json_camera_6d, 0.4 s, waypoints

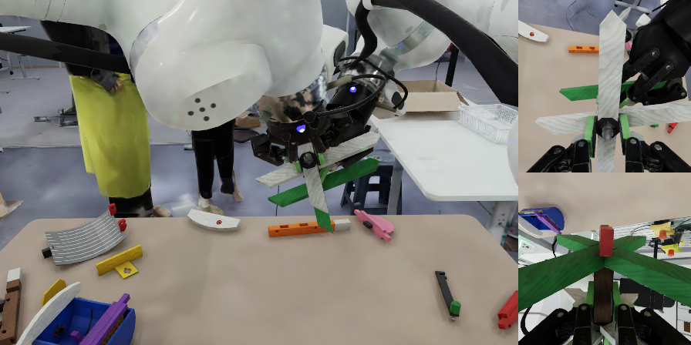R 91 0 635, -49 84 -21, 83 38 -40, 21. L 74 -20 584, 24 42 88, 95 -31 -11, 29. Camera 567, -2 -90 -44
{"right": {"position": [0.091, 0.000, 0.635], "rotation": [0.261, 0.373, 0.891, 0.830, 0.384, -0.404], "gripper": 0.021}, "left": {"position": [0.074, -0.020, 0.584], "rotation": [-0.222, -0.855, 0.468, 0.946, -0.306, -0.110], "gripper": 0.029}}

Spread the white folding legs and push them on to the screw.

{"right": {"position": [0.091, 0.001, 0.635], "rotation": [0.260, 0.372, 0.891, 0.831, 0.384, -0.403], "gripper": 0.000}, "left": {"position": [0.074, -0.019, 0.584], "rotation": [-0.220, -0.856, 0.468, 0.948, -0.301, -0.106], "gripper": 0.041}}
